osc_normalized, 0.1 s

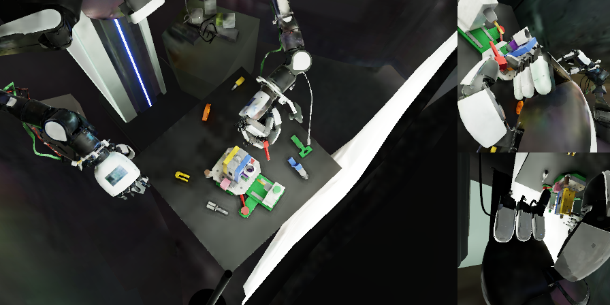R 333 -268 177, 8 69 -72, -98 20 8, 55, tips 35 114 71, 39 35 78, 22 74 5, 36 74 -9, 47 74 -25. L 525 42 147, 35 -32 -88, -23 -94 25, 13, tips 43 -91 73, 42 -49 75, 28 -73 16, 41 -70 3, 56 -67 -11. Camera 691 -271 1244, -19 19 -96, 70 71 0

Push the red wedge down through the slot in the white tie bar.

[0.000, 0.000, 0.000, 0.000, 0.000, 0.000, -0.28, 0.000, 0.000, 0.000, 0.000, 0.000, 0.000, 0.000, 0.000, 0.000, 0.000, 0.000, 0.000, 0.000, 0.000, 0.000, -0.035, -0.051, 0.091, 0.005, 0.136, -0.021, 1.00, 0.000, 0.000, 0.000, 0.000, 0.000, 0.000, 0.000, 0.000, 0.000, 0.000, 0.000, 0.000, 0.000, 0.000, 0.000]
